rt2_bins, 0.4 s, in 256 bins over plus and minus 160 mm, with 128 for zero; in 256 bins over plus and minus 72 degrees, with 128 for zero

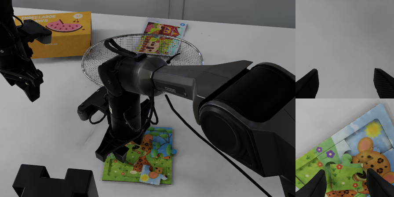R 270 27 23, 0 0 -100, 89 -46 0, 50. L 344 271 100, -1 0 -100, -53 -85 1, 69. Camera -116 -72 616, 67 10 -74, 14 -99 0

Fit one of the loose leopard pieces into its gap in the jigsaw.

0 128 128 126 128 128 128 129 128 128 128 128 128 128 76
